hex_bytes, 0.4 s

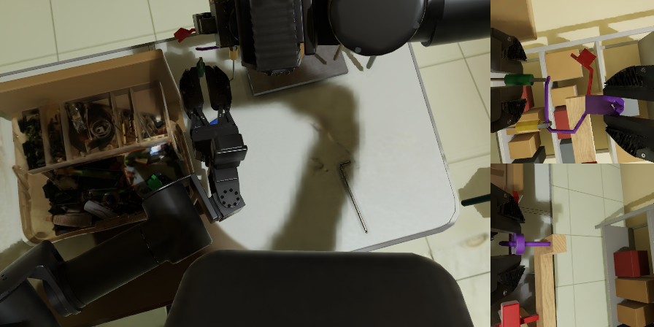R -35 514 357, -26 79 56, 96 14 25, 26. L -81 630 322, -21 0 98, 97 16 21, 15. Camera 780, 0 97 23, 100 0 0

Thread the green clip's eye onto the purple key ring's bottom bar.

8117FD7FF7C37F27D5FE780A7FE82A81B816803FFF
